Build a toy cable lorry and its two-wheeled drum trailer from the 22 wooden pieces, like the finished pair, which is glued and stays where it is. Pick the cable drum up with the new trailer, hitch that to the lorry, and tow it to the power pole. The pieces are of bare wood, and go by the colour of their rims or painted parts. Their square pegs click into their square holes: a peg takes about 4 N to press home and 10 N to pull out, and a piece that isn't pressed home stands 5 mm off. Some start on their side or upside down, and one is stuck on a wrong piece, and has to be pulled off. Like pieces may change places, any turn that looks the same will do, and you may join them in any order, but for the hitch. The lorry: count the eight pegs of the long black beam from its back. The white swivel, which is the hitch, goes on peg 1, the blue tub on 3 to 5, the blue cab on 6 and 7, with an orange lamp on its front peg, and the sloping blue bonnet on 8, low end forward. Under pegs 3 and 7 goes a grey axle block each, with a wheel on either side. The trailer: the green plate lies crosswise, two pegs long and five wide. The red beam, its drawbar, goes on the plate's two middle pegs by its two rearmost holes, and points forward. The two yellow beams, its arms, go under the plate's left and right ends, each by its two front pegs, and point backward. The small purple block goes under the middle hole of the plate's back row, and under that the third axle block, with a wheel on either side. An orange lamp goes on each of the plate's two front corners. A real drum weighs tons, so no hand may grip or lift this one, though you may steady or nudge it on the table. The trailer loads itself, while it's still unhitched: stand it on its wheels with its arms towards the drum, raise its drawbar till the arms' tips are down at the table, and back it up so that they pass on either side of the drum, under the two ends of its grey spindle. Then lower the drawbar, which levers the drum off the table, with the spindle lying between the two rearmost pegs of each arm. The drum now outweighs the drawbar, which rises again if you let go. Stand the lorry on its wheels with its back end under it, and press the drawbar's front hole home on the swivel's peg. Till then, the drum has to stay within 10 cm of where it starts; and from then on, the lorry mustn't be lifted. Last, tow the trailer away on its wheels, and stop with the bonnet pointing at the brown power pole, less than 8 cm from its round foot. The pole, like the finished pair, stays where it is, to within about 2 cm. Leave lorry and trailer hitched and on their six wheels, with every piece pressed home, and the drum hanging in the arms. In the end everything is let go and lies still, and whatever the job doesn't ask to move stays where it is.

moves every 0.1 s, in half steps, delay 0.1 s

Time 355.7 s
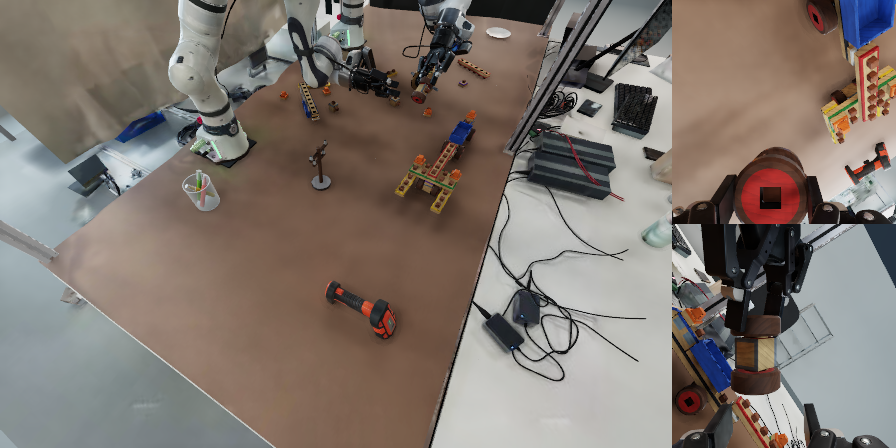C556 R553642494584496447470414459054e444545486 L577639496467567434555456429051e560562646

R474488475479498478500 L478488464508470525490
R502494480487496485500 L479490465508472522490
R524492488492496491500 L486492470507474520490
R538486489496496493500 L488492473505476519490
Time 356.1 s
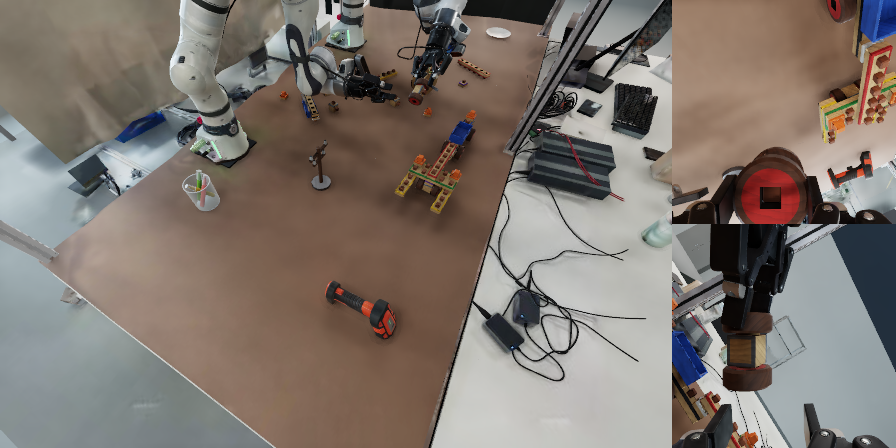C556 R549641488583484447463413468054e446547487 L573637491468566432569467436051e557563644

R542486491498496494500 L489492475504478517490
R542488494 L491492476506480516490
R539494496 L492492478504482515490
R537500498 L492492478504482515490
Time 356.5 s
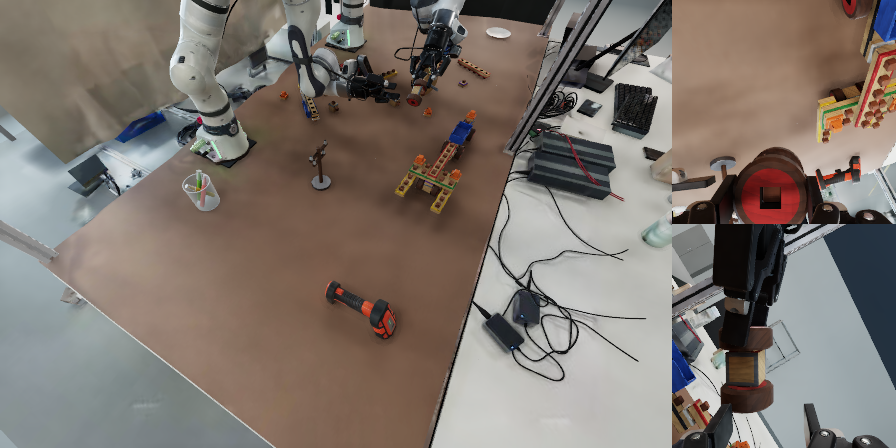C556 R551638486583481447460414469054e446547487 L571636489469565431576473440051e555564642

R537502498 L490492479503484513490
R533506499 L492494481503484513490
R530506501 L492494481503484513490
R525508502 L496494485503486510490
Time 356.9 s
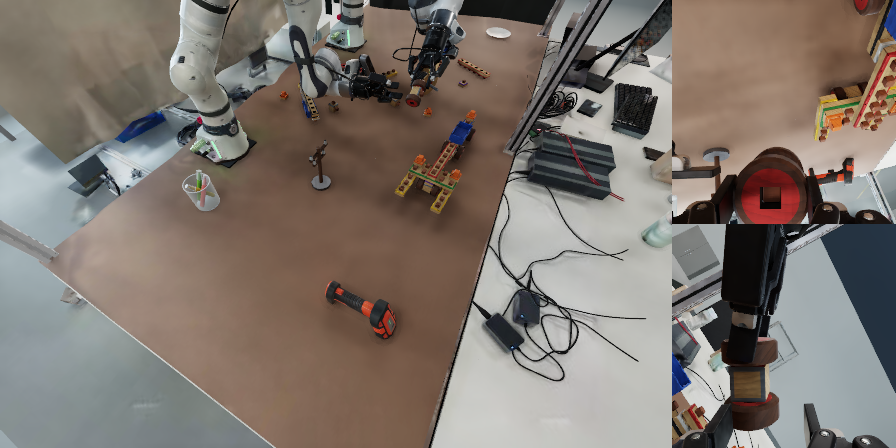C556 R553637485583481447460414469054e446547486 L569635486469564430581479445051e554565641

R522508505 L498496488502488506490
R522510505 L501496492501492504490
R522510505 L502496493503492503490
R519508505 L503496495501494502490
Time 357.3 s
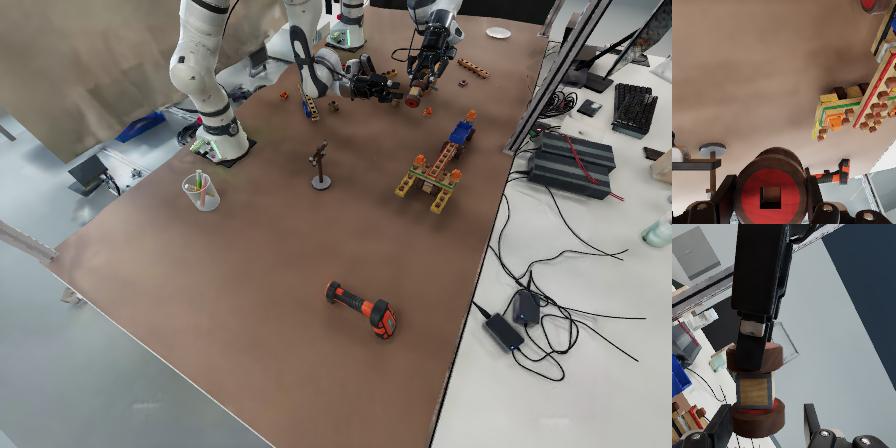C556 R554637485583481448460414468054e446547486 L568635486469564430582481446051e553565640

R514506504 L503496495501494502490
R508504504 L501496494
R503502503 L500496497
hold
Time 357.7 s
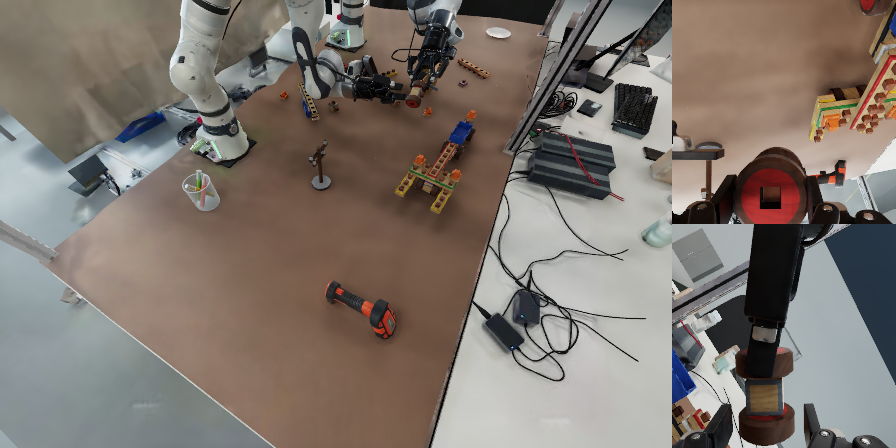C556 R556638485584481448461414467054e447548486 L569635485470564429583482448051e553566640

R497498503
R497496503
R497496503
R497496503
R497496503
R497496503
R498496501
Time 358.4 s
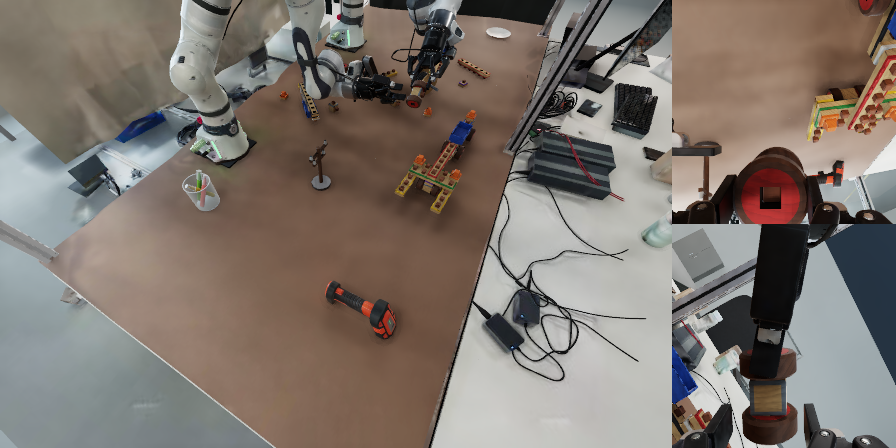C556 R557639486584482449461414468054e447548486 L569635485471564429584482449051e552566639

R497496500
R499496498
R497496497
R499496498
R499496498
R497496500
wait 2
L498502504
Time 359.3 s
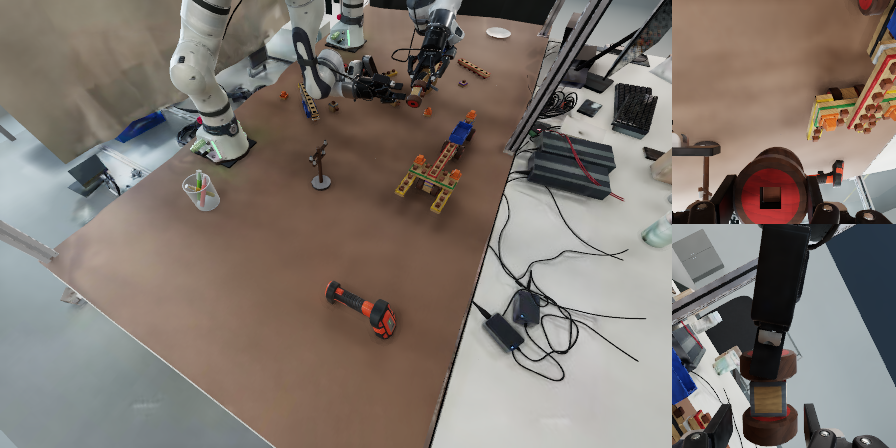C556 R557638486584481449461414468054e447548486 L569635485471564429584482449051e552566639

L498502504
L498502504
L498502504
R509500492 L498502504
R520500486
R533498480
R545498478
R541498487
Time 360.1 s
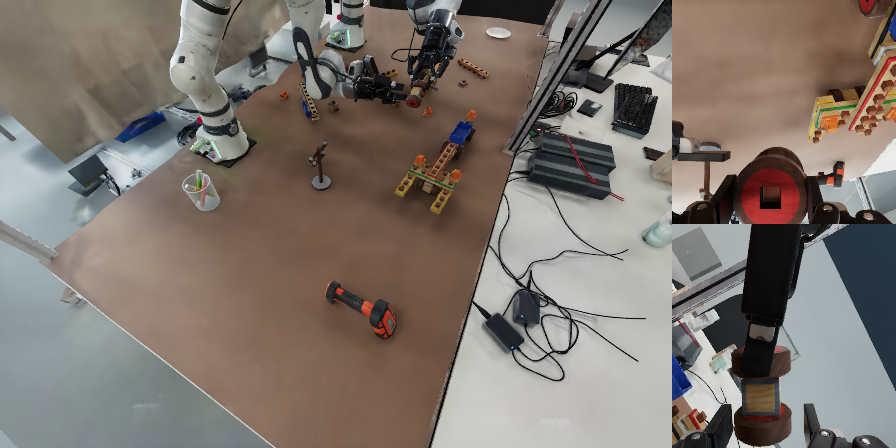C556 R558638484583481448460414469054e447548486 L569635485471564429584482448051e552565640

R542500488
R541502489
R539504488
R537506488
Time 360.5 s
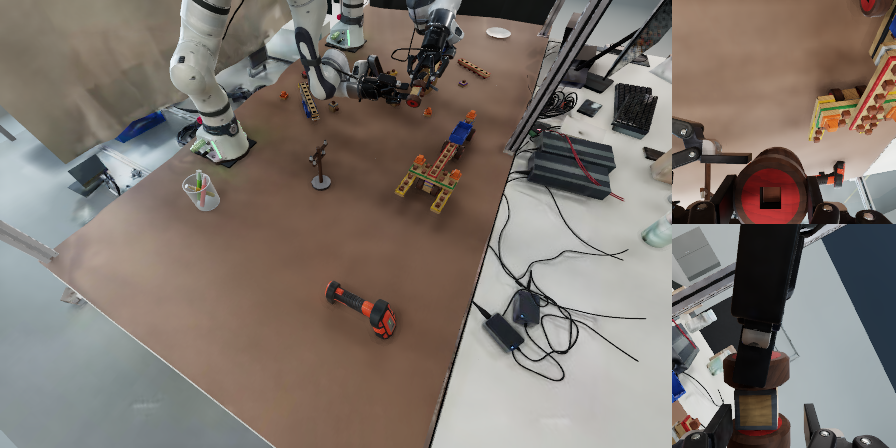C556 R561636482583480448460414469054e447548485 L569635485470564429584482448051e552565640

R534508487
R534508487
R535508489
R534510490
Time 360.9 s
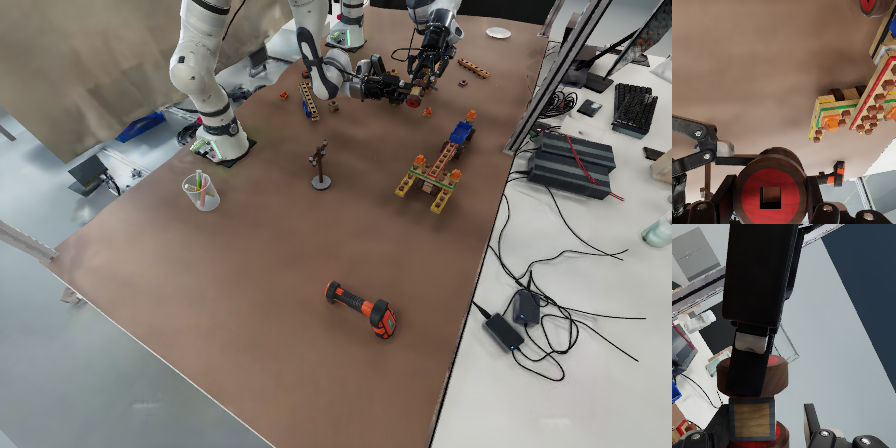C556 R564635480583480448460414469054e448548485 L569635485470564429584482448051e552565640

R529510491
R528512493
R526512494
R523512494
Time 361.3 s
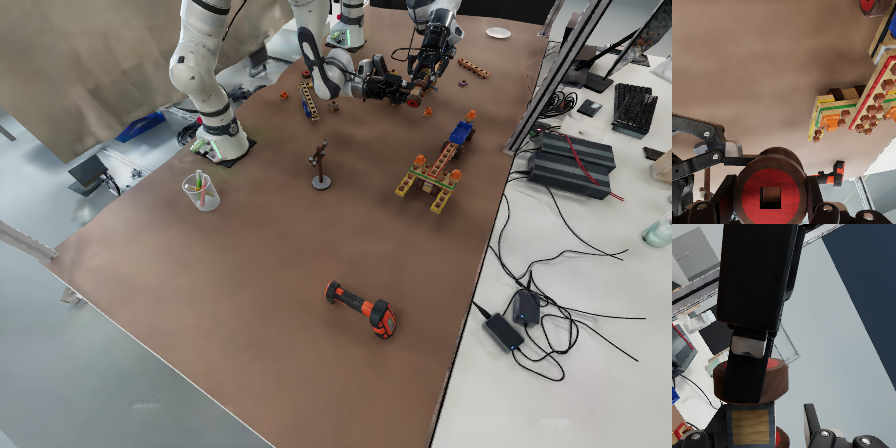C556 R565635479583481448460414469054e448548484 L569635485470564429584482449051e552565640

R523514494
R522514495
R522514495
R522514495
R519514495
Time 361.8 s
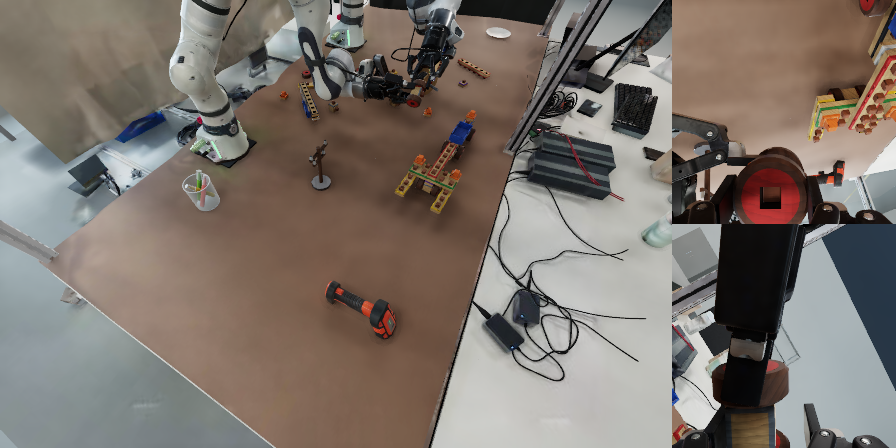C556 R567635479584481448461414468054e448549484 L569635485470564429584482448051e552565640

R513514497
R507510502
R501506507
R498500507
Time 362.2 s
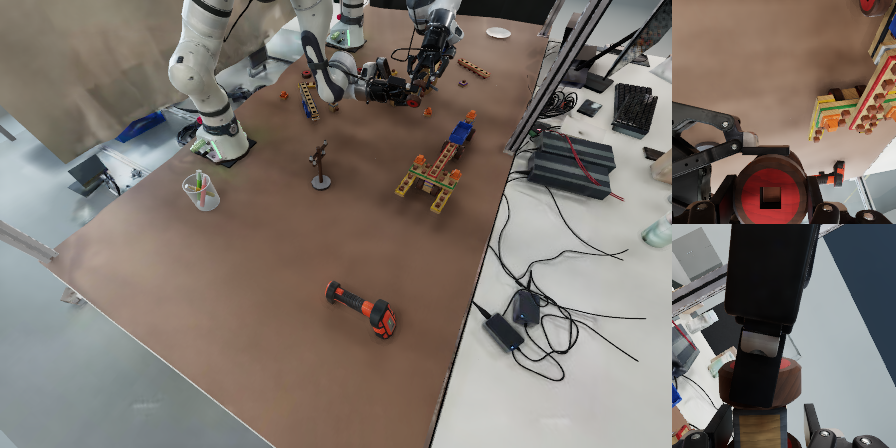C556 R569637478584481448461414468054e450550483 L569635485470564429584482448051e552565640

R497496505
R497494500
R496494498
R496496495
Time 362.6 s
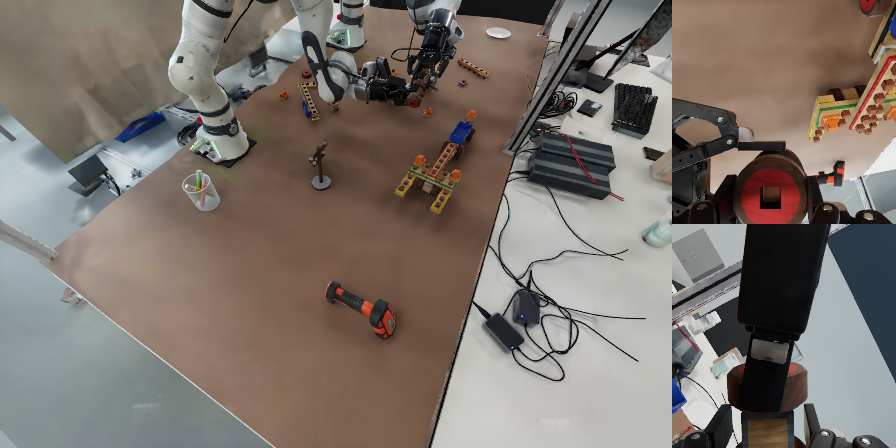C556 R569637479584482449461414468054e450551483 L569635485470564429584482448051e552565640

R496496495
R496496498
R496496498
R496496498
R496496498
R496496498
R496496498
R496496498
R496496498
R494496499
R494498499
R494500499
R496500498
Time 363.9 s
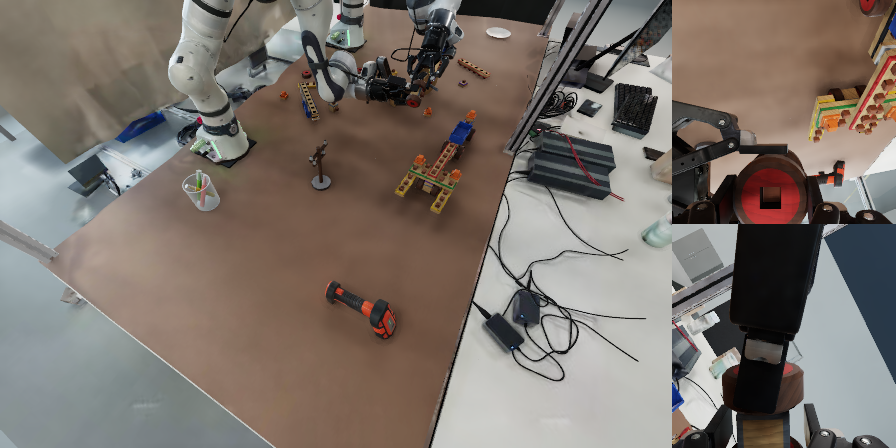C556 R569636479584481449461414468054e450550483 L569635485470564429584482448051e552565640

R497500500499500498460
R498500501499500498460
R500500500499500498460
R501500502500500500460
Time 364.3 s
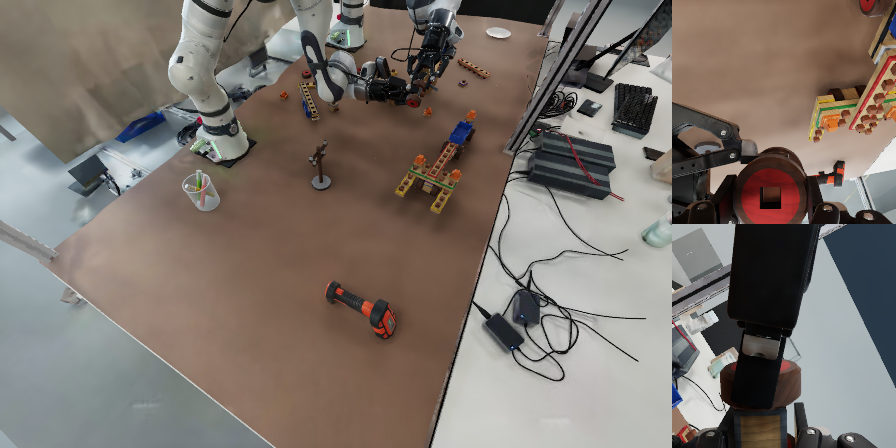C556 R568636478584481449461414468036e450550483 L569635485470564429584482448051e552565640

R503500500500500500468 L503504500
R503500500500500500468 L503504500
R503500500500500500468 L503504500
L503504500
L503504500
L503504500
L503504500
L503504500
L503504500
L503504500
L503504500
L503504500
L503504500
L503504500
L503504500
R500500500 L500502500
R499500498 L498500501
L498500501500500500516
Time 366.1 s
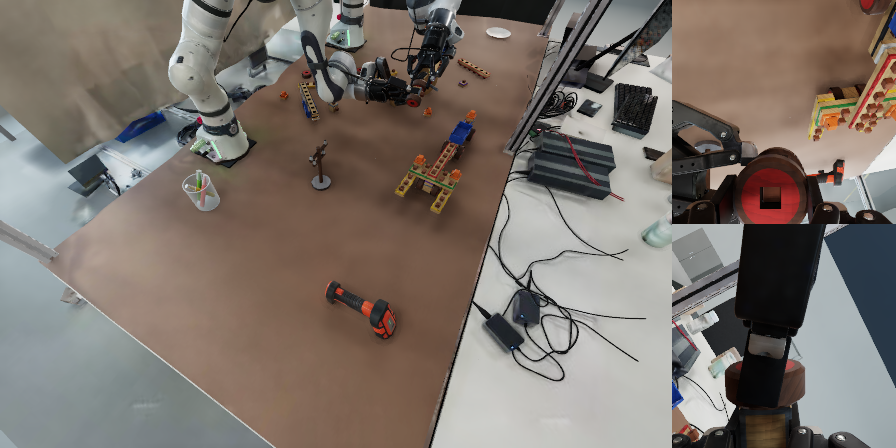C556 R568636479584481449461413468032e450550483 L569635485470564429584482448051e552565640

L498500501500500500516
L498500501500500500516
L494496499500500500510
R496502501 L487488497
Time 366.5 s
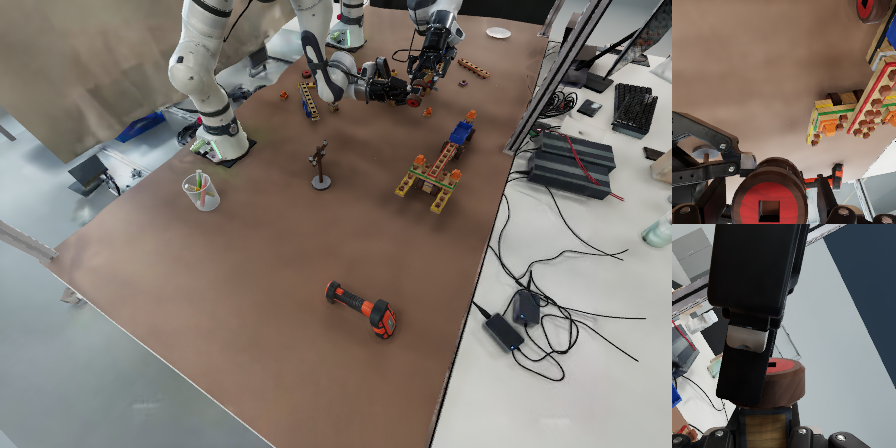C556 R568636478584481449461414469032e450550483 L570636486471565429584482449067e552566640

R496502501 L485482497
R496502501 L486482496
R496502501 L489484499
R496502501 L494488502
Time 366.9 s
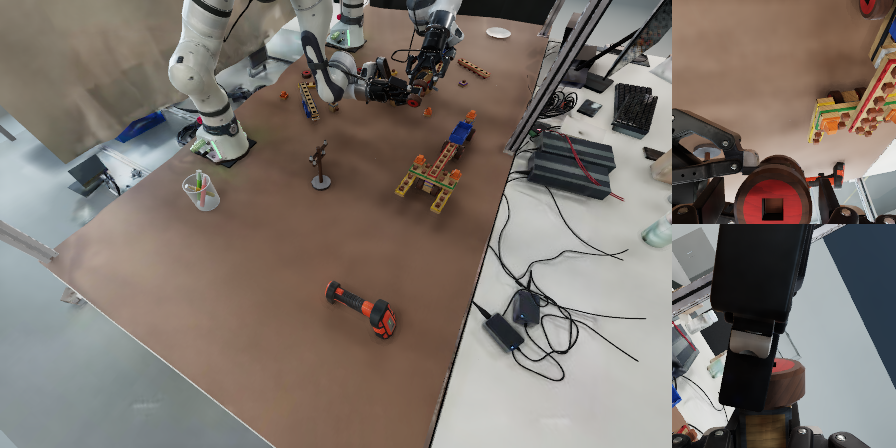C556 R568636478584481449461414469032e450550483 L569636485470564429584482448068e552566639

R496502501 L498494504
R496502501 L501498504
R496502501 L501502504
R493506495 L507492518
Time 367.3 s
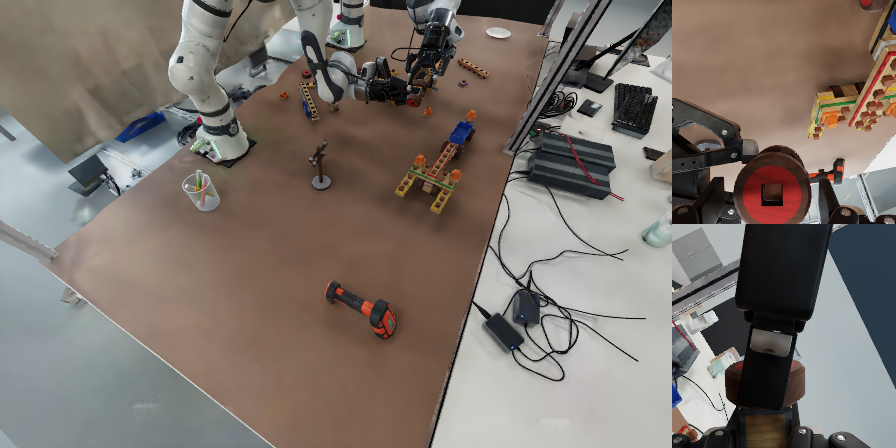C556 R568636478584481449461413469032e450550483 L568634485470564429584481448068e552565640

R492510491 L510484528
R493510488 L510482531
R493508485 L508478535
R496508483 L505480535
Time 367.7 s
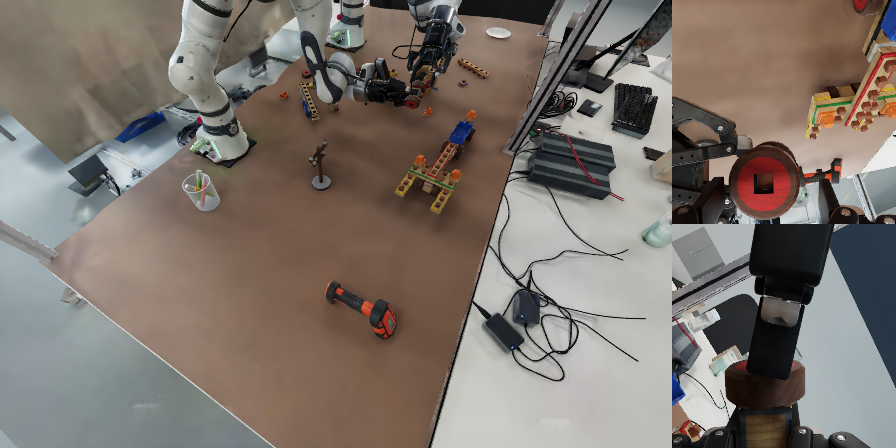C556 R567638478584482449462413469032e450550483 L570632486471564429584481449068e552563641

R497508484 L501482533
R498508486 L500486531
R500508487 L500488528
R500508487 L499488527
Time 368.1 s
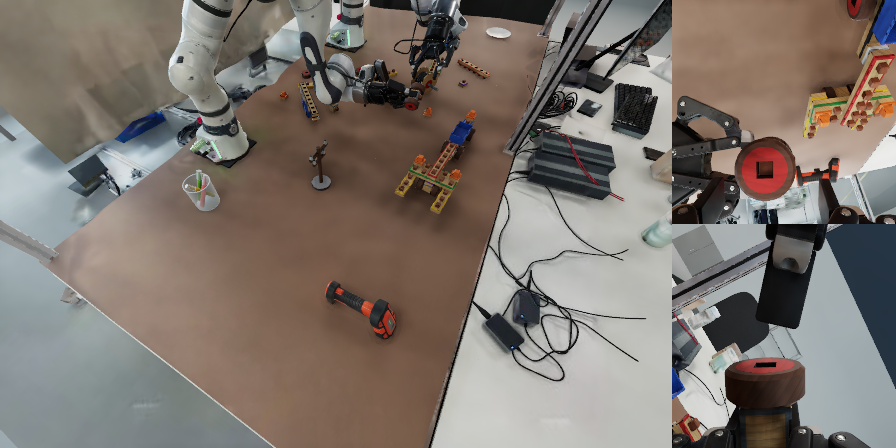C556 R566638476584482448462413469032e450550483 L572629490472564429584481449068e553559644

R500508487 L499488527
R500508487 L496490524
R502506490 L495494519
R502506493 L494496515
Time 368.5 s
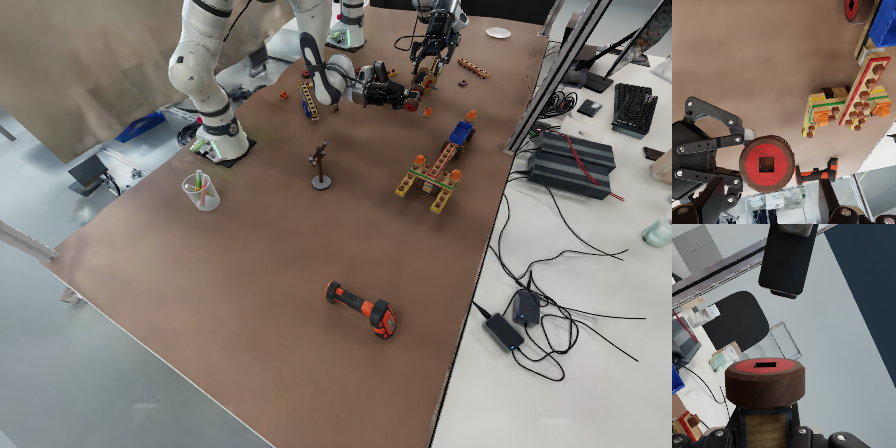C556 R566639476584482448462413469032e450550483 L573627491472565429584481450068e553557645

R503504495 L493500514
R503504495 L493500511
R503506495 L492500509
R505504496 L494500508
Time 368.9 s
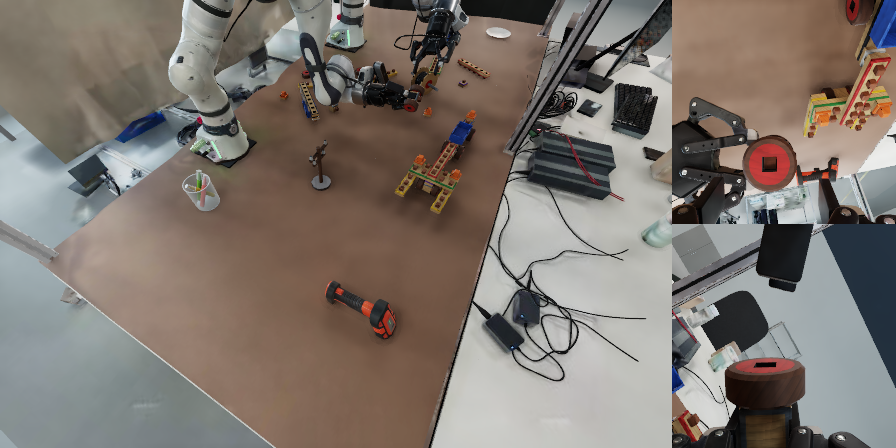C556 R566639475583481448461413469032e450550483 L572627492472564429584481449068e553557646

R505502496 L495498507
R504500499 L498498504
hold
hold
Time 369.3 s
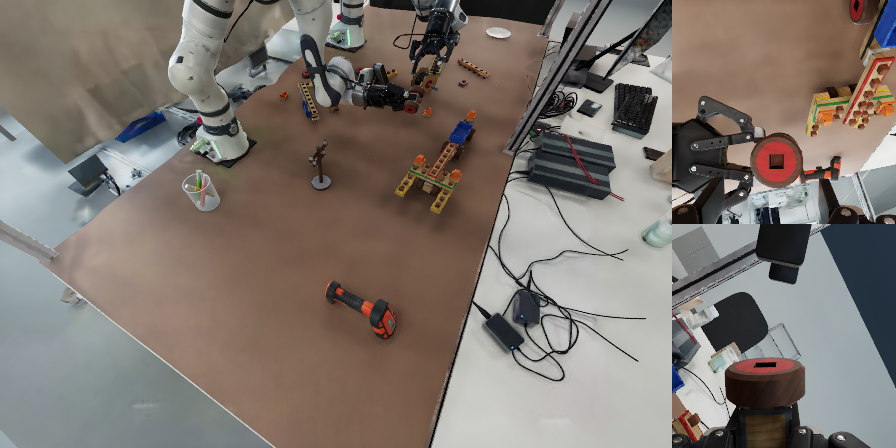C556 R566640474584481449461414468032e450551482 L572627493471564429584482449068e553556647

hold
hold
hold
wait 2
R489502509504500505490 L498504501499504496486
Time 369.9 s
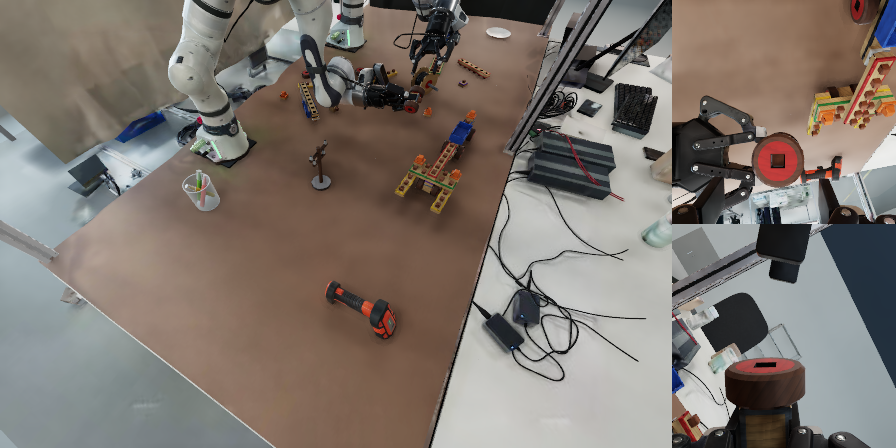C556 R566640475584481449461414468032e450551482 L572627493470564429584482449068e553556647

R477506514509500511490 L498506504499508490486
R454514526515500521490 L498510510500516482489
R430520532523502530490 L497512515501522473500
R410516536527502535490 L497516521503526466500
